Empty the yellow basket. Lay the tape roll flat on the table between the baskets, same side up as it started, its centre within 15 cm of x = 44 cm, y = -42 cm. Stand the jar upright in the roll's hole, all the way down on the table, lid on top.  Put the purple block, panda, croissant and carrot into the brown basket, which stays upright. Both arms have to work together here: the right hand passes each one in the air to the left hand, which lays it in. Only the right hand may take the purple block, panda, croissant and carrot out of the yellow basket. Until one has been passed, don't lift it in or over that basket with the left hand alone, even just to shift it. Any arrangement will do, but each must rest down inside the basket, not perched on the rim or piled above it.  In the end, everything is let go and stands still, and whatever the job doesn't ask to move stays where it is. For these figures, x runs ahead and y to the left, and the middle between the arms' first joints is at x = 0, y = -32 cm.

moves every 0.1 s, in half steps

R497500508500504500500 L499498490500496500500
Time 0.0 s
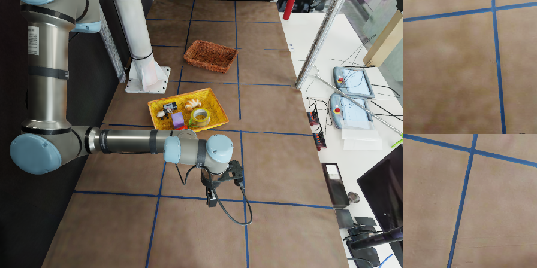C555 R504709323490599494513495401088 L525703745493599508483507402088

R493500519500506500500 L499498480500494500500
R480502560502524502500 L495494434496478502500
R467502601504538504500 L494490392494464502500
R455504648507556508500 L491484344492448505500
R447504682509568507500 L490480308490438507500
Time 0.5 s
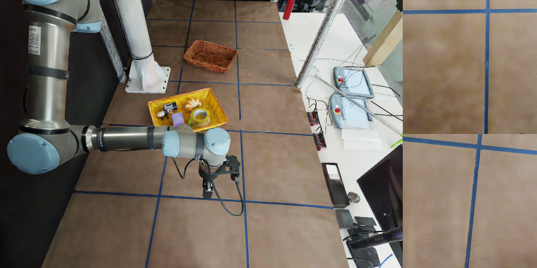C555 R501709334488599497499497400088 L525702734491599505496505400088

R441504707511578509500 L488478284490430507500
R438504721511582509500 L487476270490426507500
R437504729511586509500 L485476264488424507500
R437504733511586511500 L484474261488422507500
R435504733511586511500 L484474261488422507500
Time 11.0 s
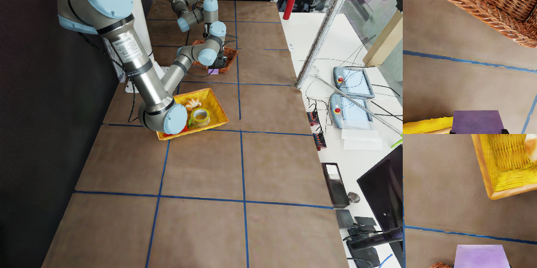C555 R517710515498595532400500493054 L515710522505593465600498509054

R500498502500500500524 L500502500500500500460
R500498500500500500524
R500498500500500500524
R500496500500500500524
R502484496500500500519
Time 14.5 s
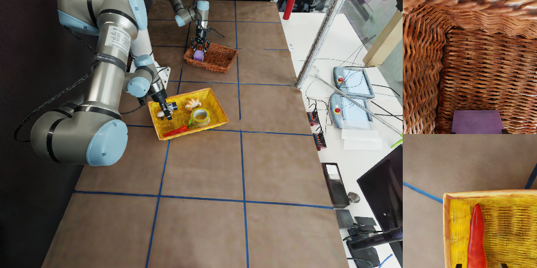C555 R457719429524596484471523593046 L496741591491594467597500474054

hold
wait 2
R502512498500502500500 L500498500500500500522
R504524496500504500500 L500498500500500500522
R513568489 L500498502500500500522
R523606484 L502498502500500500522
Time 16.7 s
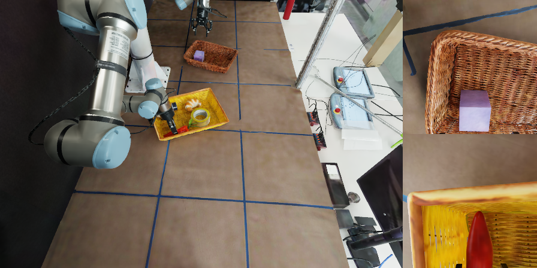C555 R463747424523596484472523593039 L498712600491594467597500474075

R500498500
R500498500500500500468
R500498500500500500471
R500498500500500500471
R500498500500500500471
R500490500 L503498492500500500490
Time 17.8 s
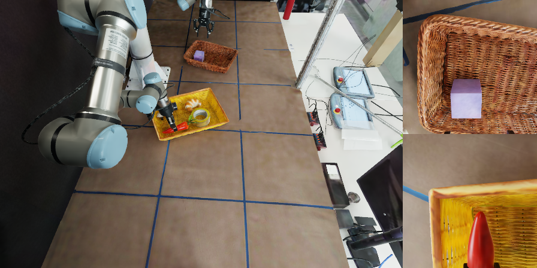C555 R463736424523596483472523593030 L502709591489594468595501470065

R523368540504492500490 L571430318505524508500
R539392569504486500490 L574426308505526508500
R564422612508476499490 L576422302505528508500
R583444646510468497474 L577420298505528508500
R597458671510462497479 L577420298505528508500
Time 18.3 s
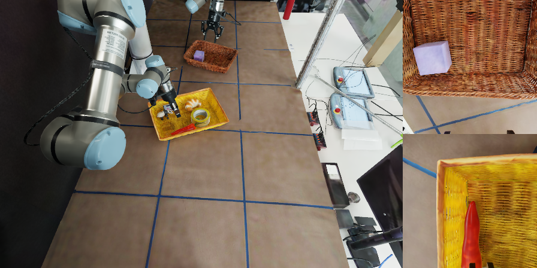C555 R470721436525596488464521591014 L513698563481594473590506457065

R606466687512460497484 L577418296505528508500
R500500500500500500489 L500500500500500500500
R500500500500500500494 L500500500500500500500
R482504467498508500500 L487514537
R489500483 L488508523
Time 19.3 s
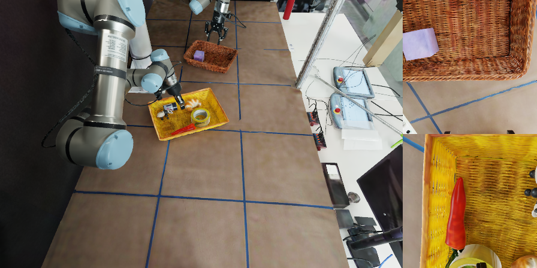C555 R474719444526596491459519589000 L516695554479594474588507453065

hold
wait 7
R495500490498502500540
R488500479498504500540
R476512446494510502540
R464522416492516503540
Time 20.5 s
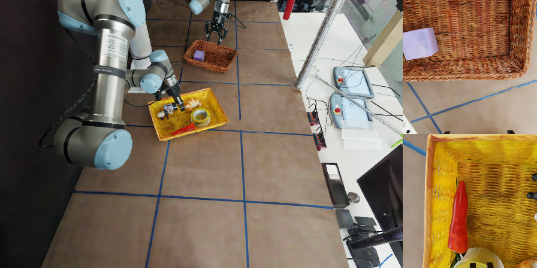C555 R473720441526596490461520590023 L516695553479594474588507453065

R473564410492518503529
R488604413494516502513
R503622432496512500500
R514626449498506500500
R516604467
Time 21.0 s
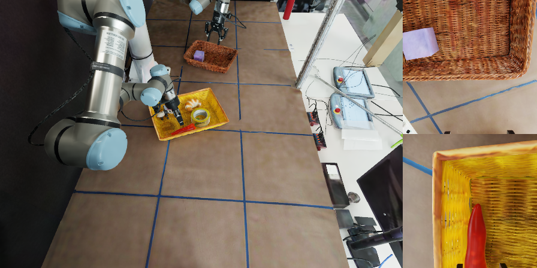C555 R471734430524596485467523592045 L516695553479594474588507453065

R516582479
R515562487
R513552491
R512542495
R510538495
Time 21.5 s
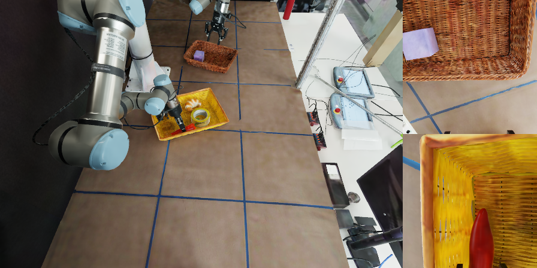C555 R473744427524596485467523592045 L517695554479594474588507453065

R508528497
R506520500
R504512500
R504508498
R502504498500500500460
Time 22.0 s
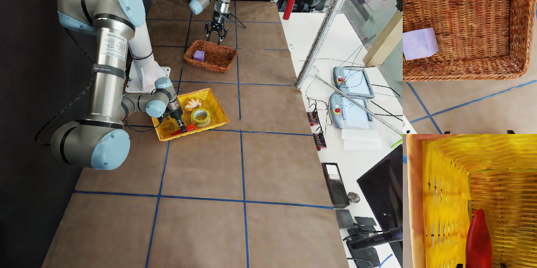C555 R474747427524596485467522592044 L517695554479594474588507453065

R502502498500500500460
R502500500500500500460
hold
R500500500500500500469
R500500500500500500470
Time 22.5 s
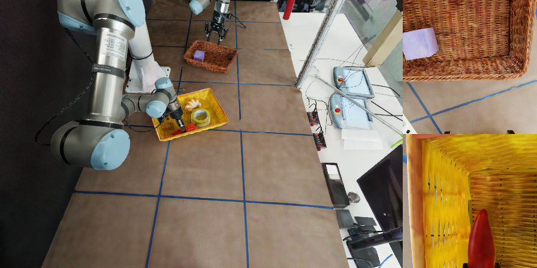C555 R474747427524596485467522592031 L517695554479594474588507453065

R500500500500500500470
R500500500500500500470
R500490500 L503496492
R500480500 L509492481500502500500
R500434502 L524474442502506502500
R500394500 L537460405502510504500
R502362506 L549444374504514506500
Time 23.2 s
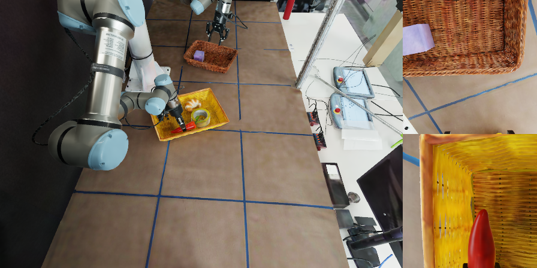C555 R475741427524596485467522592031 L519693548478594475587508452065

R505344512 L557436351505516508500
R522366551502490500490 L549442372502514506500
R538392585504482500490 L539454399502512506500
R560422630508472497490 L525468434502508504500
R576442667510464497490 L515482463
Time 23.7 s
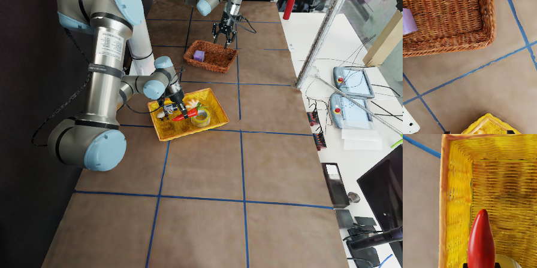C555 R479723437525596488461521590031 L525685531473594478583511446065

R588454690512460497490 L509490479
R593462704514456497490 L503496490
R598466709514454495490 L502498496
R598468713514454495490
R598468713514454495490
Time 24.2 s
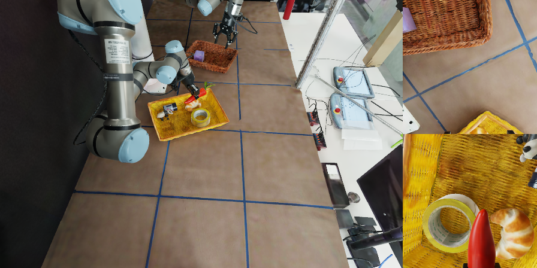C555 R491717463528596500444517581031 L526684529473594479583512445065

R598468715512454495490
R598466715512454495490
R598466715512454497490
R593468704512456497490
R589470694512458497490
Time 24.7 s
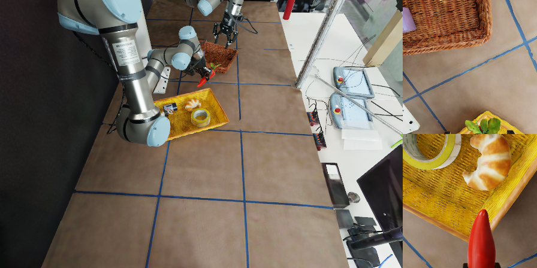C555 R507713498528595514425513565031 L526684529473594479583512445065

R569476653510468497490
R553482614508476497490
R533488572506486498490
R519492541504492498490
R510496521
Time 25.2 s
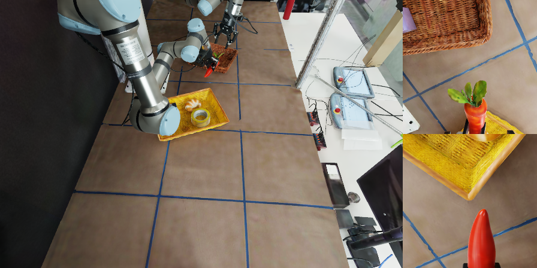C555 R514710515527594520418511556031 L526684529473594479583512445065

R505498510
R502498504
hold
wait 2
L494514498493500492500
L486528499489502487500
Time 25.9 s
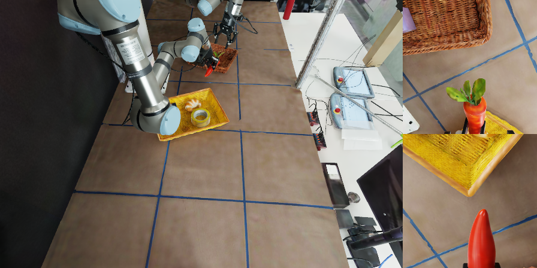C555 R515710516528594521418511556031 L526684529473594478583511445065

L475574488487502485500
L462616477487502485500
L459638467491502491500
L459648461494502494500
L468622468
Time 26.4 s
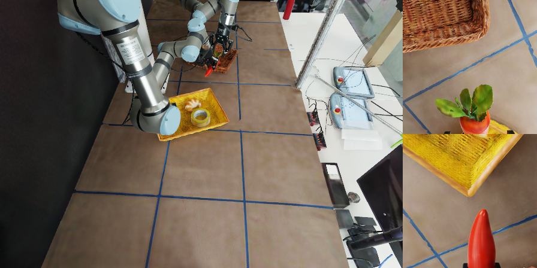C555 R515710516528594521418511556031 L522700526479594473583502444065

L476590476
L485556485500500500460
L491532493500500500460
L496516496502500500460
L496508498
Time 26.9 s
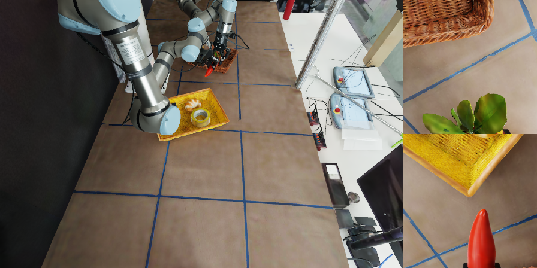C555 R515710516528594521418512556031 L520708523480594473583502444049

L498506500502500500460
L498504500500500500460
L498504500500500500463
L498504500500500500463
L498504500500500500463
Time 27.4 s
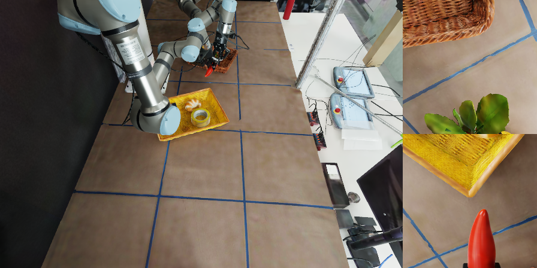C555 R515710515528594521418512556031 L520708523480594473583502444038

L498504500
L498504500
L498504500
R500498502500500502524
R500498502500500502524
R498498502500500500524
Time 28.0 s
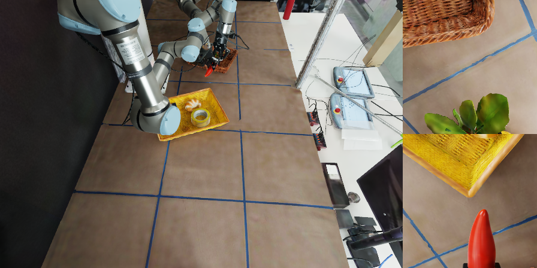C555 R515710515527594521418511556034 L520708524480594473583501444038

R500498502500500500524
R496486498500500500517
R494476494
R485450489
R479428484
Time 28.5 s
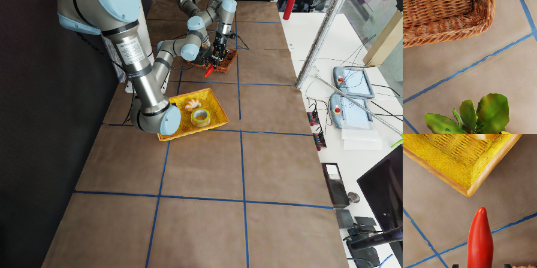C555 R514707515527594521418511556054 L519709523480594473583502444038

R464436469498504502500 L501502508500502500490
R451452458498506502500 L503504518500504502490
R418482428498514504500 L513510561498516502490
R389506404499520508500 L520516603494526504490
R363522384499526510506 L533522650492538507490
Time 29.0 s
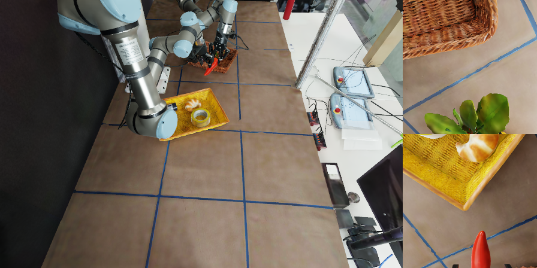C555 R505701507526594519421510560054 L520711530477594474580502439038

R346530369499530512506 L538528684489546509490
R335534360499532512506 L541532706489550509490
R331534356499532512506 L544532717487554511490
R329534354499532512500 L544534721487554511490
R327534354499532512500 L545536723487554511490
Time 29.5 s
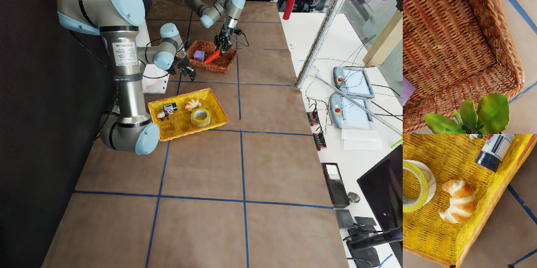C555 R480706487523596515431505572060 L526716560466591477561503421038

R327532352499532512500 L539556696489548509490
R327532352499534512500 L532578668490540507490
R329532352499534512500 L525610617492528505490
R329532352497534512500 L516634575494518502490
R339530361499532512500 L511636541496510502490
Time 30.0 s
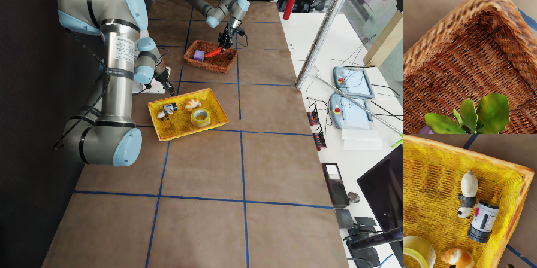C555 R454712465519598511444502583060 L530729582458589480545500410038

R350528369499530512500 L504634522
R384520398499522508500 L501602510
R414514424498516506500 L500570504
R448508454498510504500 L500540500
R470504474 L502520498
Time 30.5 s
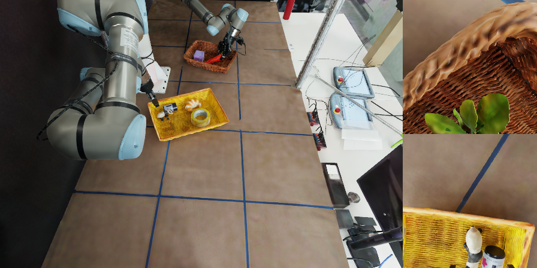C555 R437715450516598508454500589060 L530744584457588480543500410038

R485502487 L502508498
R493500492 L502502498
R498500496
hold
hold
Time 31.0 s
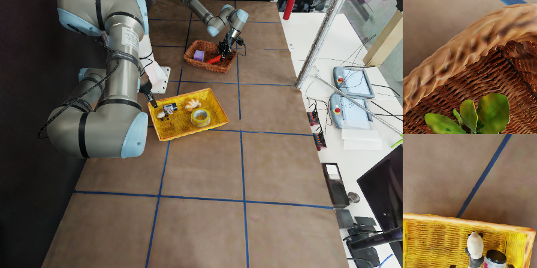C555 R436715449515599507455500589060 L531745584457588480543500410038

hold
hold
R502512500500494500500 L500498500500500500522
R504524502500490500500 L500498500500500500522
R510570503500490500500 L502498500500500500522
R517610507500492500500 L502498500500500500522
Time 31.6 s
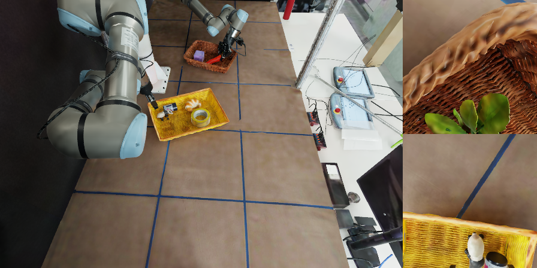C555 R436719449515599508452500588060 L531745584457588480543500410045

R521628507 L506488504500500500522
R523632506 L510478505500500500507
R521610507 L531436514
R517588507 L550398524
R512568505 L566364531
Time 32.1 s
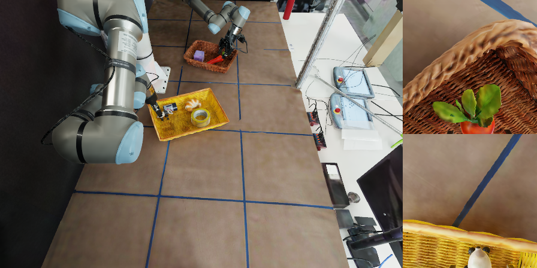C555 R439736450515599508451500587060 L534738586457588480543500410059

R510554505 L577340536
R508546503 L566362531
R506540504 L552390524
R504530504 L533430516
R504522502 L519458511
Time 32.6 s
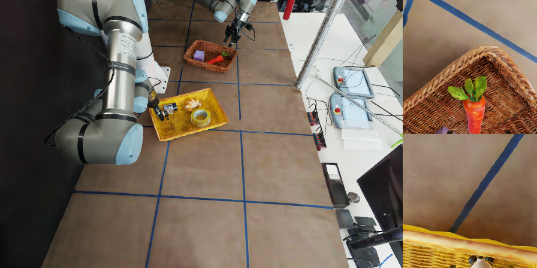C555 R440743450515599508451500587060 L543720590457588480543500410059

R502514502502500500460 L510478505
R502508502502500500460 L506490504
R502502502500500500460 L504496502
hold
R500498502500500500460
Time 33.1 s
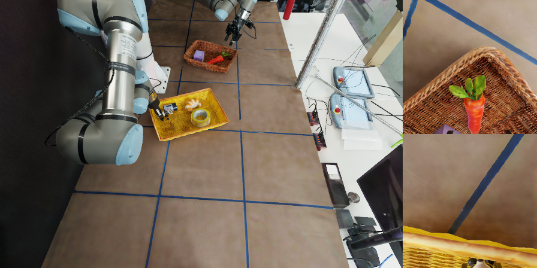C555 R440744450515599508451500587034 L544718590457588480543500410059

R500498500500500500467
R500498500500500500467
R500498500500500500467
R500488500 L498498494500498500507
R500478500 L495494488502496498507
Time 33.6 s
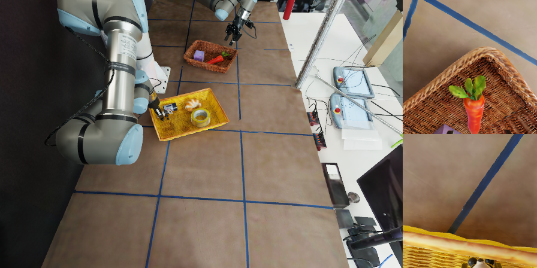C555 R440743450515599509451500587034 L544718590457588480543500410059

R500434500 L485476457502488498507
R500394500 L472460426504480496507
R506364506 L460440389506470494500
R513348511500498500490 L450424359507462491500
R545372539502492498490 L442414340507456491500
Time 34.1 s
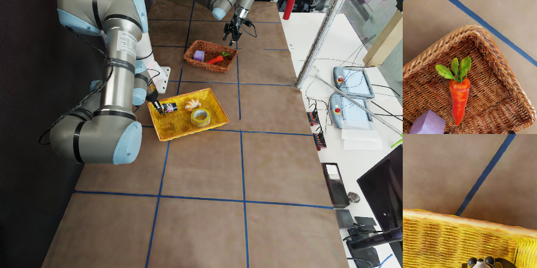C555 R441728451515598509451500587034 L540711579462590477554501416066

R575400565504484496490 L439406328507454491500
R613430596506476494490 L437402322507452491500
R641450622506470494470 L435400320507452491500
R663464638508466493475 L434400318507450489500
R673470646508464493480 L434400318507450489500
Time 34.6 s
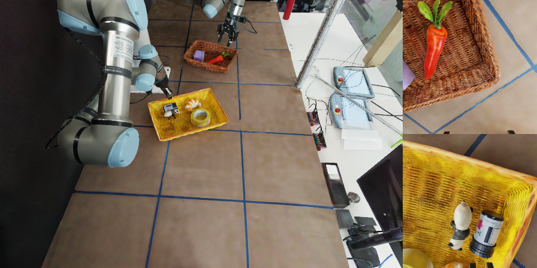C555 R457718466516598513441499580008 L532697552473593473573501432066

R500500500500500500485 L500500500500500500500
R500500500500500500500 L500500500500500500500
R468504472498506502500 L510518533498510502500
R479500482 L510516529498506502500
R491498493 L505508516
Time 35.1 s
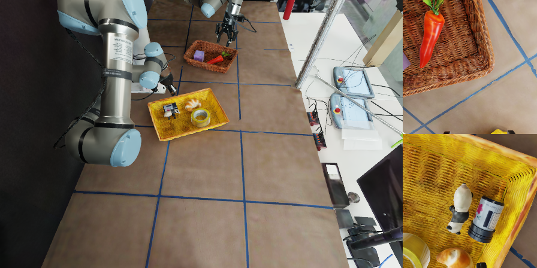C555 R460717468516598514439499579000 L530695549475593473575501434066

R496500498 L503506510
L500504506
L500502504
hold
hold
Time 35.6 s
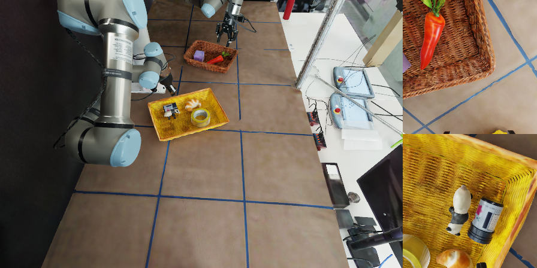C555 R460717468516598514439499579000 L531696550474593473575501434066

hold
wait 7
R495502492500502498540
R491504485502506498540
R467514456503516492540
R447524430505526490540
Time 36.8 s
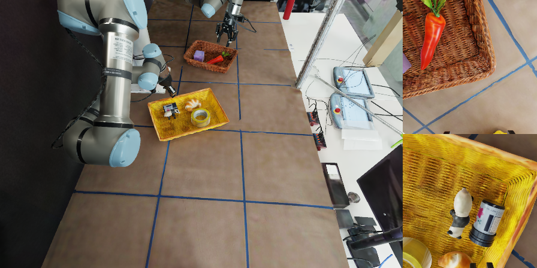C555 R458718466518598514441499581023 L531696550474593473575501434066

R429534409507532485533
R418542394509538483517
R440566414507532485508
R463588437507526487508
R489596465503516492500
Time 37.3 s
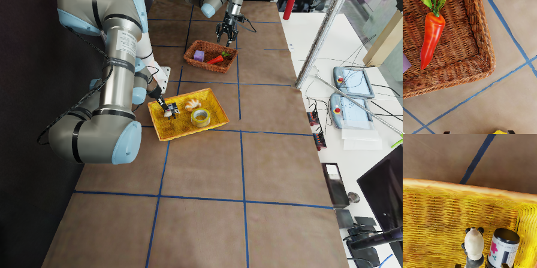C555 R449727453527595513455500589049 L531695550474593473575501434066

R507598483504510496500
R512582495
R514566503
R514552505
R512544505
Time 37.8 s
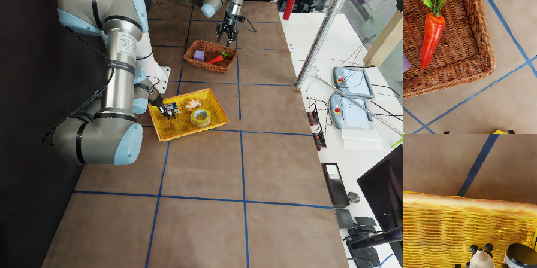C555 R450739452529595513458500591049 L531695550474593473575501434066

R512538505
R510534505
R508526503
R504518504
R502510502
